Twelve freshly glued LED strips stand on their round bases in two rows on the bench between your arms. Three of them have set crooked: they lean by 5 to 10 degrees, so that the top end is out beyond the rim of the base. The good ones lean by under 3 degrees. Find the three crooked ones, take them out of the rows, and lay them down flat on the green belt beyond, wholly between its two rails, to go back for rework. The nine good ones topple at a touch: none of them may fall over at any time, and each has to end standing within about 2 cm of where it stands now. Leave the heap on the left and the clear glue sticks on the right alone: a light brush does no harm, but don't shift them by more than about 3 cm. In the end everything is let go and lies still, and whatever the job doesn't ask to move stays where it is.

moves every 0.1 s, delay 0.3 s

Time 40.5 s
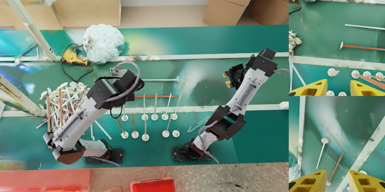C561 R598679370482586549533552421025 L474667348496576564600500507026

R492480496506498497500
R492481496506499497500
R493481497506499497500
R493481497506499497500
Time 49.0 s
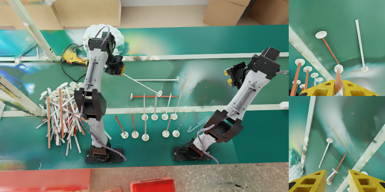C561 R597672368484583554537556426025 L469694390530595512532478592007

L508538507483486484494
L506538505485488486494
L506540505486489488494
L505535502487491489494
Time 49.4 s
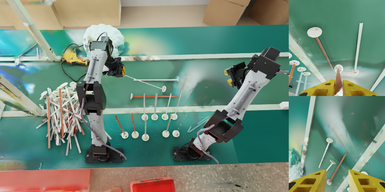C561 R597672368484583554537556426025 L470706396542591505514488598007

L502539498489494491494
L499542496492496493494
L497549494493497495494
L495554493493498497494
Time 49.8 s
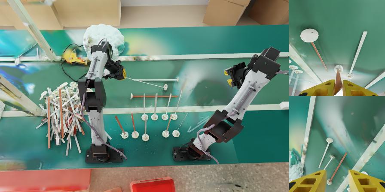C561 R597672368484583554537556426025 L470715399548588501504496600007

L494556491493499498494
L493557490493499498494
L493554489493499498495
L494550489493500498495
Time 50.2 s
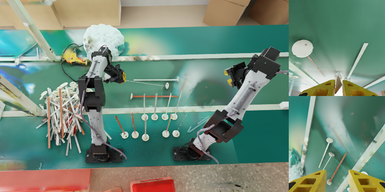C561 R597672368484583554537556426025 L469726400551586503502496600007

L496536489494500498523
L497524489495501498526
L499516490496500498516
L500512492496500497500
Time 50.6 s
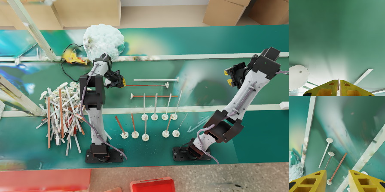C561 R597672368484583554537556426025 L467740400551586502500498600005

L500512491496500497500
L500511491496500497500
L498499493499499497500
L496484497503498497500
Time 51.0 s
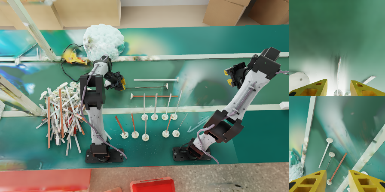C561 R597672368484583554537556426025 L467742399551586501501499600026

L493463501509498498500
L491444503514497498500
L491431506519497498500
L491430506519497498500
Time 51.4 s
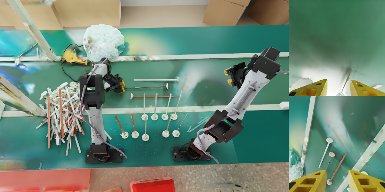C561 R597672368484583554537556426025 L465744396551586498500503600026

L496452503513498498500
L500472501507500498500
L502485499504500498500
L502488499503500498500
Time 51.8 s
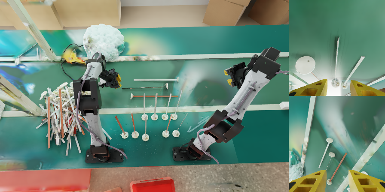C561 R597672368484583554537556426025 L462728398551585513496487599026

L502488498503500498500
L502487500503500498500
L502487500503500499500
L502489501503500499500
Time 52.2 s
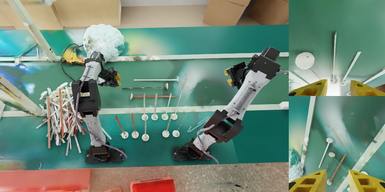C561 R597672368484583554537556426025 L461726398551585515496485599026

L501492501
L501497500
hold
hold
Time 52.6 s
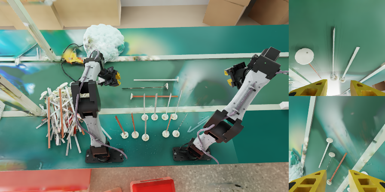C561 R597672368484583554537556426025 L462723398552584517496483598026

hold
hold
hold
hold
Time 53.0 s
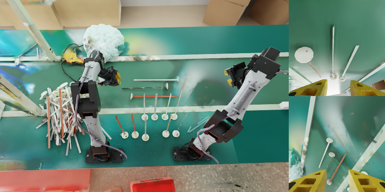C561 R597672368484583554537556426025 L462723398552584517496482598026

hold
hold
hold
hold
